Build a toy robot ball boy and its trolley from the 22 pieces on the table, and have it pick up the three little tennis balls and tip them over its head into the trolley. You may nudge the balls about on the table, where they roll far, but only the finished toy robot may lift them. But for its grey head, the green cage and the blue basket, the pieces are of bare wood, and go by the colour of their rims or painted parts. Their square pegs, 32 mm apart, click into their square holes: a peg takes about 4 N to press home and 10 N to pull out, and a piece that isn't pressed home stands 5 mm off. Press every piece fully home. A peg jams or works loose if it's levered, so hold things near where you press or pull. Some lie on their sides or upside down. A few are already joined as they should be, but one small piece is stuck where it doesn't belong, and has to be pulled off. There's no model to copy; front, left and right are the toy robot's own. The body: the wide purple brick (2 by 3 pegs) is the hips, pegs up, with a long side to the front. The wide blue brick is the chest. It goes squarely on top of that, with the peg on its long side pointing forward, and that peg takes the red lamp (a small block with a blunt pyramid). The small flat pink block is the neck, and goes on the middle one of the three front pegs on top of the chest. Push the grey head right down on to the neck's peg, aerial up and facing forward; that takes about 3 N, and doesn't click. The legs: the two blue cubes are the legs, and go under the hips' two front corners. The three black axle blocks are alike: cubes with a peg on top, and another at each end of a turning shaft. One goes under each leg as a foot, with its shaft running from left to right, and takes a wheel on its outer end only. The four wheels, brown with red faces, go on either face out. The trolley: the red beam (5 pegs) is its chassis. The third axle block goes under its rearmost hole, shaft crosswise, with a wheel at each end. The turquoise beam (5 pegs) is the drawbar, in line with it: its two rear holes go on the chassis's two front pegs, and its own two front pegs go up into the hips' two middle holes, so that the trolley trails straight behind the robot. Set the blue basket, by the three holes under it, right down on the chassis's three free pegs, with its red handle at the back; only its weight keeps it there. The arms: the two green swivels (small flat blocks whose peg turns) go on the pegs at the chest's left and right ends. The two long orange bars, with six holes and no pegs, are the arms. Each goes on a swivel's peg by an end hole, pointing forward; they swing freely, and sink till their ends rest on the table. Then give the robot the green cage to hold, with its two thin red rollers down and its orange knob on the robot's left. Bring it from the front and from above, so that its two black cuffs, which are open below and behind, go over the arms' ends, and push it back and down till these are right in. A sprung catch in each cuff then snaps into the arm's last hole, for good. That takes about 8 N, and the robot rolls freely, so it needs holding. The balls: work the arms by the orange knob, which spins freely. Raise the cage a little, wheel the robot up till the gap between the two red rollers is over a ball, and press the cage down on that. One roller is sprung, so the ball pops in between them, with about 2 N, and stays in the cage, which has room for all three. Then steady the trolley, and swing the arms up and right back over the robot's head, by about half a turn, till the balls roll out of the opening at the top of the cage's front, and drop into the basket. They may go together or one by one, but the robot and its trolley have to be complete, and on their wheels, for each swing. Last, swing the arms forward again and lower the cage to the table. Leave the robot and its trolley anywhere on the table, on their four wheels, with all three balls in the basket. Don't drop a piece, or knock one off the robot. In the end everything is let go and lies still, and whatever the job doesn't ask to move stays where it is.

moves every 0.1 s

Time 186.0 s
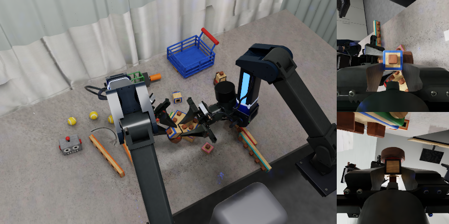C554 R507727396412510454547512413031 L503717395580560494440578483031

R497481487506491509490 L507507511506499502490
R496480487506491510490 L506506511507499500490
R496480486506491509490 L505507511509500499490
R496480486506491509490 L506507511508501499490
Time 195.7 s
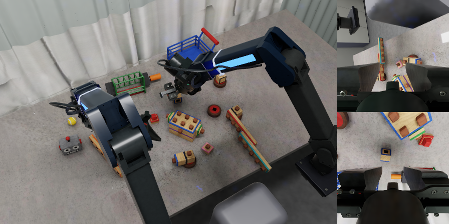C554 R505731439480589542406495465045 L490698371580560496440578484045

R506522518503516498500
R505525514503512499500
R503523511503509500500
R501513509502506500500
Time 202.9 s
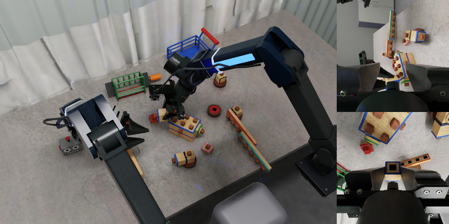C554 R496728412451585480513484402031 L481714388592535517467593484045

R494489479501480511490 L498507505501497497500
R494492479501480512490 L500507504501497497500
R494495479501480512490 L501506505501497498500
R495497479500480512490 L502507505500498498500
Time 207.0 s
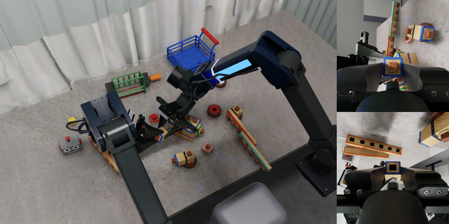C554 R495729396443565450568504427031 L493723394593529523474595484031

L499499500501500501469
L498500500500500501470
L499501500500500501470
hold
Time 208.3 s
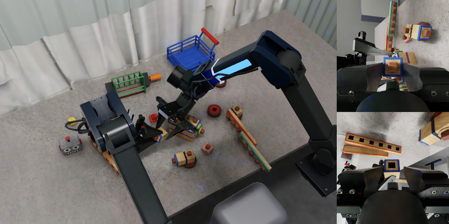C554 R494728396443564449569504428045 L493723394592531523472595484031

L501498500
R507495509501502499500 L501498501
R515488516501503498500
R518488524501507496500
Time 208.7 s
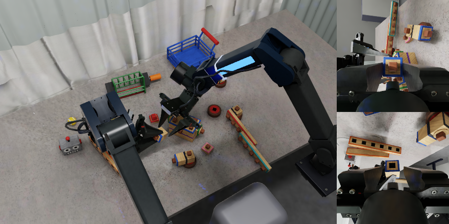C554 R498726400442565451566502425045 L493723394592531523472595484031

R517492527501510494500
R515501528501514492500 L502498500501502501490
R514505530500517491500 L503497500501504503490
R513507532500519491500 L507491500503510507490
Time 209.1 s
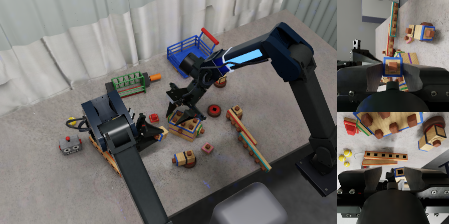C554 R504727409442571461552496414045 L494721394593532520471594485031

R513507533500520491500 L510487500505514512490
R514506533501520492500 L512484499505516514490
R515505533501520492500 L511485498505517514490
R516504533501520493500 L510486496505516514490
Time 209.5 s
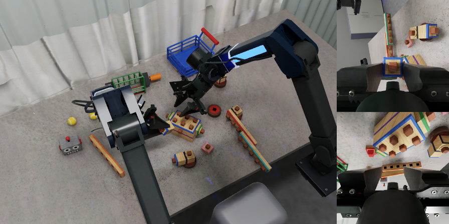C554 R509730420442578476528491404045 L498715394589546505454589498031

R516504532501521494500 L510485496505516513490
R517504531500521494500 L510489499504513512490
R517502532501521494500 L510493500503511510490
R518501532501521495500 L510501503502507507490
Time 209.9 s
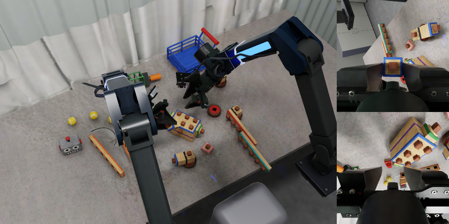C554 R516732431445583490501489401045 L503711394582556495444582511031

R519502531501522496500 L510506506501504504490
R520501530501522496500 L507507506501501503490
R521500530501522496500 L503506504
R522499530502522497500 L500505502
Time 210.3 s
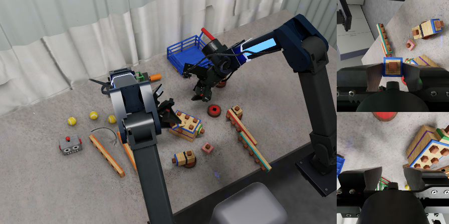C554 R523733440450586504473489404045 L506712396581558494443581512031

R523500530502522497500 L499503501
R523499529502522497500 L499502501
R524498528502522498500 L499502501
R525497527503522498500 L499502501
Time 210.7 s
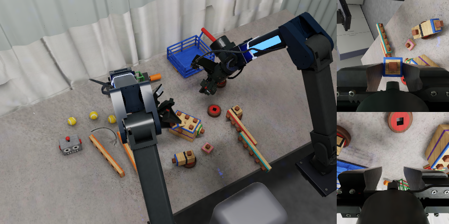C554 R531734449457588518448491415045 L506712396581559494442581512031

R525497527503522498500 L499502500
R526496527503522499500
R527496526503522499500
R528495525504523499500
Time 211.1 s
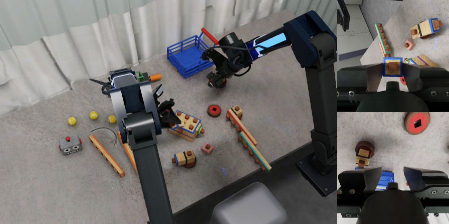C554 R541735457466589530426494433045 L506712396580559494442580513031

R526495522504521500500
R517495516504514500500
R514496515504512500500
R513497514504511500500
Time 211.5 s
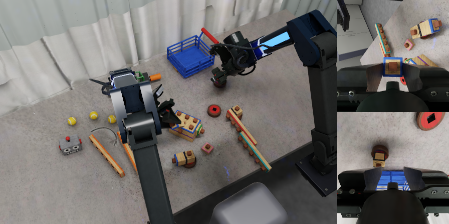C554 R546735462472589537415495447045 L506712396580559494442580513031

R515498515503511500500
R511498512503509500500
R507500510503506500500
R503502510503504500500
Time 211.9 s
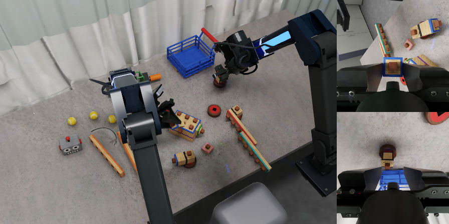C554 R549735465475588541411495455045 L506712396580559494442580513031

R504504510502504499500
R503503510502504500500
R504502510503504500500
R504502510503504500500
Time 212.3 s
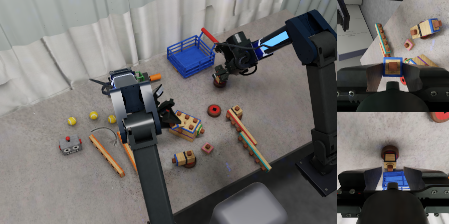C554 R550738467476588542409495459045 L506712396580559494442580513031

R503500508503503499500
R502498506
R501497505
R500497505
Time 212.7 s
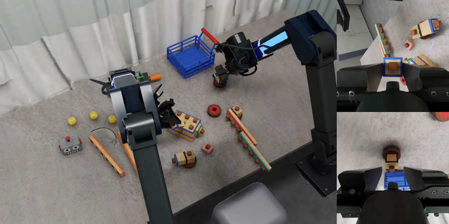C554 R551738468477588543408496460045 L506712396580559494442580513031

R500497505
R500498503
hold
hold
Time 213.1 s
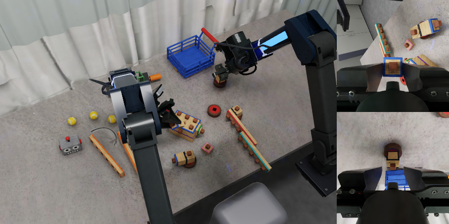C554 R551737469478587544408497460045 L506712396580559494442580513031

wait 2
R498506503
R497512507500499500500
R496516508
R496514508
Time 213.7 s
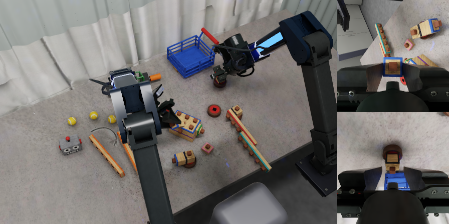C554 R549742471478587544408497460045 L506712396580559494442580513031

R498508506
R498506506
R498507506
R499508505
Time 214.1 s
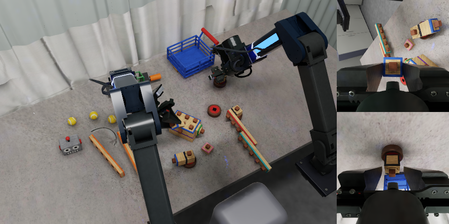C554 R548745473478587544408497460045 L506712396580559494442580513031

R500507504
R500504503
R500505503
R499506504
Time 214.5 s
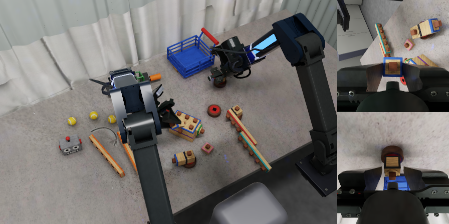C554 R548747474478587544408497461045 L506712396580559494442580513031

R499505504
R500502502
hold
R501500501500499500460
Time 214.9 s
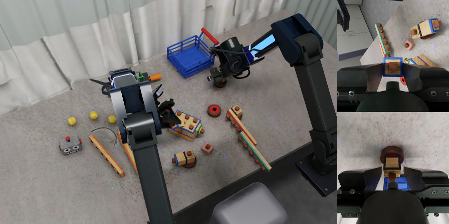C554 R548748474478587544408497461038 L506712396580559494442580513031

R501500501500499500460
R501500501500499500469
R501501500500499500470
R500500500500499500470
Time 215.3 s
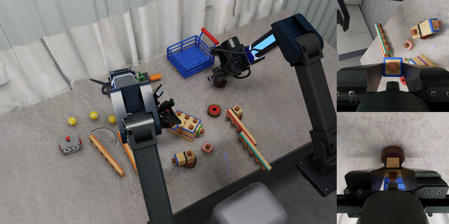C554 R548748475478587544408497460031 L506712396580559494442580513031

hold
hold
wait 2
R498489498
R497477497499498500490
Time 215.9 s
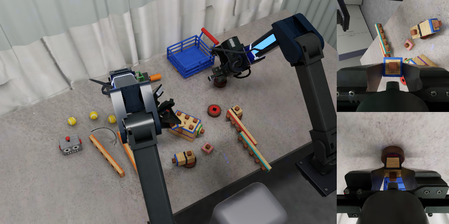C554 R548746474478587544409497459031 L506712396580559494442580513031

R490471493500494501490
R484471489502491502490
R478478482503486503490
R473482479503483504490
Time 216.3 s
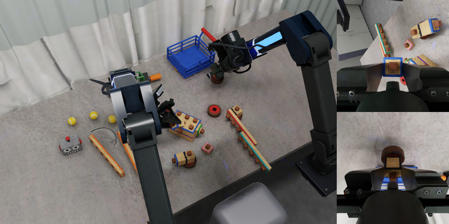C554 R543737469470586542415496448031 L506712396580559494442580513031

R470483478505481505490
R470483477506480505490
R471482476506480505490
R472482475506480506490
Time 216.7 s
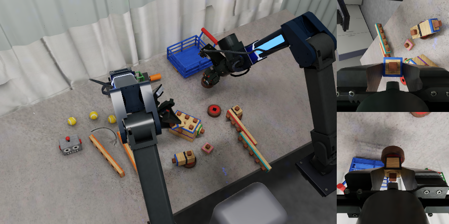C554 R534733460455581537430494428031 L506712396580559494442580513031

R473482474507480506490
R474481472508480506490
R475481471508480506490
R476482471508480506490
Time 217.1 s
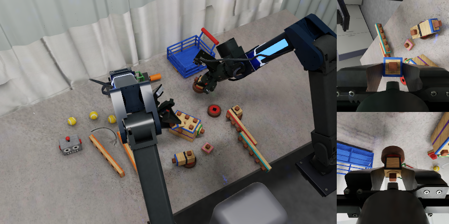C554 R526728449441575530451496413031 L506712396580559494442580513031

R478485471508480507490
R479487469508480507490
R480491469508481507490
R480492468509481507490
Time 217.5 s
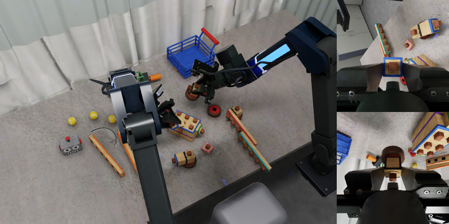C554 R520726438430568521473501404031 L506712396580559494442580513031

R483494467509481508490
R484493467509480508490
R486492466510481508490
R487491465510481509490
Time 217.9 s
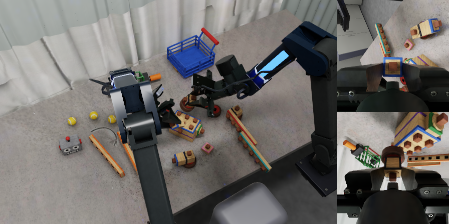C554 R516726425421560509496510401031 L506712396580559494442580513031

R489491464510481509490
R491491465510482509490
R493492477506488507490
R495491480505489506490
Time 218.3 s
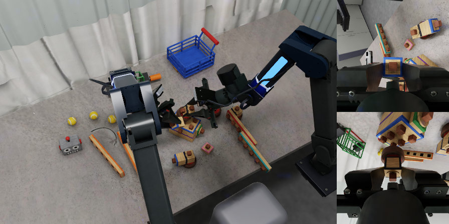C554 R514725415415553499513520403031 L506712396580559494442580513031

R497492480506490506490
R497494477505489506490
R497493484504492505490
R498494487503494504490
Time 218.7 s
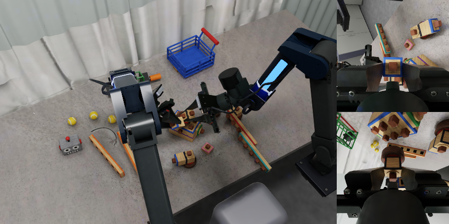C554 R514724409413549493522526406031 L506712396580559494442580513031

R499495487503494503490
R498494487503494504490
R498494489502495504490
R499495489502495503490
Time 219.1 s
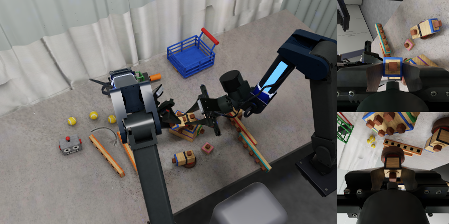C554 R514723406412546490526530408031 L506712396580559494442580513031

R499496489502495503490
R499496488502495503490
R499495492501496502490
R499497495
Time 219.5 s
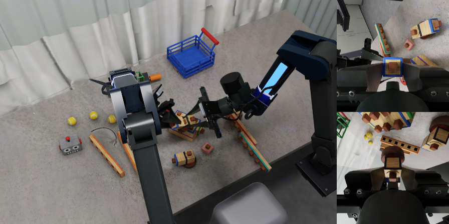C554 R514723404411545488529533410031 L506712396580559494442580513031

R500497497
R500498497
R500498497
R500497497
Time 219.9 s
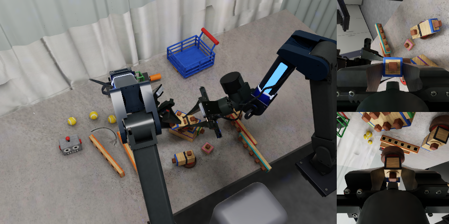C554 R514723404411545487529533410031 L506712396580559494442580513031

R500498498
R500499498
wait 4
L500501501
L501501501
L502502502
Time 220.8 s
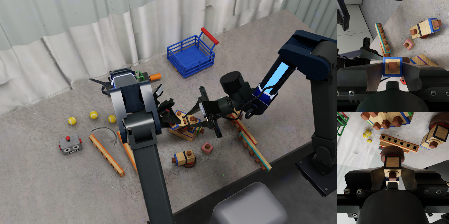C554 R514722403411544486530532410031 L506712396580559494442580513031

L503502502
L503502502
L503503502
L503503502
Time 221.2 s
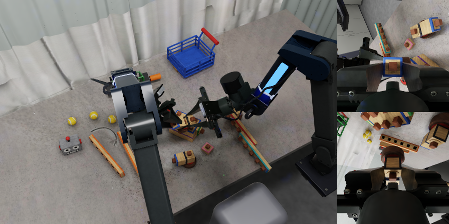C554 R514722403411544486530532410031 L507713396580560494441580513031

L503502502
L503502502
L503502503
L503502503
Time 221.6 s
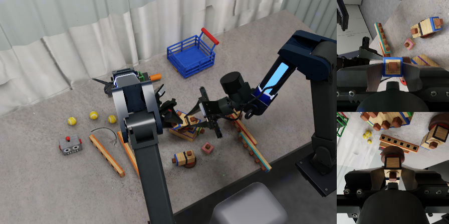C554 R514722403412545487530532410031 L507713397580560493441580513031

L503502502
L502502502
L501502502
L501501502
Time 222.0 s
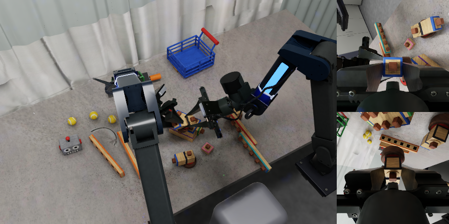C554 R514722403412545487530532410031 L508714397580560493441580513031

L501501501
hold
hold
R497494496500497503490 L503501503502501498490
R493489493501495506490 L505501505503502497490
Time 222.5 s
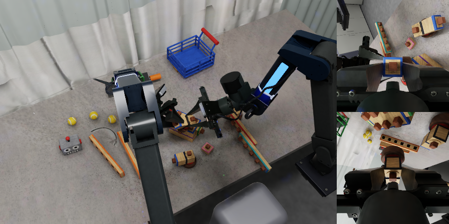C554 R514722404411544487529532410031 L508714398581558494443581513031

R491484490501493508490 L507502506503502498490
R490480489502492509490 L508502506502502500490
R489478487502491510490 L509502506
R489477486502490510490 L509502505
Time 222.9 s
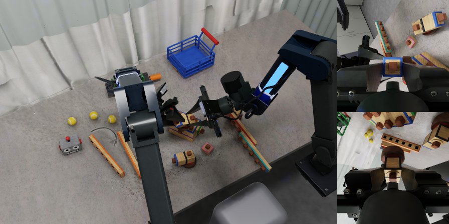C554 R513722404411543488529533410031 L509714399581559493443581514031

R488475485502489511490 L509502505503501499490
R487473483502488513490 L510502506504500499490
R486471482503487514490 L511502507505500499490
R485468481503486515490 L513502508505500499490
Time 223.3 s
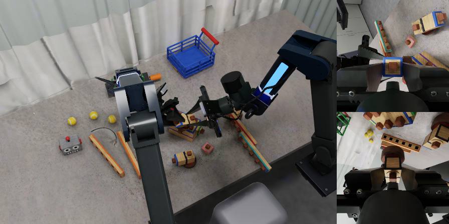C554 R513722404411543488529533410031 L509714399580559494442580514031

R485468480503486515490 L513502508505500498490
R484467480503485515490 L512502508506500497490
R484466479503485515490 L512503507507501496490
R484466479503485515490 L512502508505502496490
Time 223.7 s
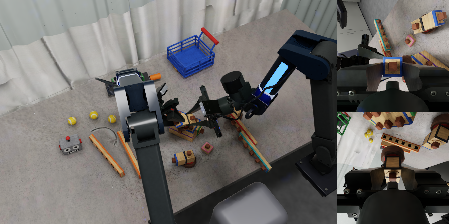C554 R514722404411543488529534410031 L509714399580559496442580514031

R484465480502485515490 L512502508504503497490
R484465479502485515490 L512501507504503497490
R484465479503485516490 L512502507504502497490
R484465478503485516490 L512502506504502497490
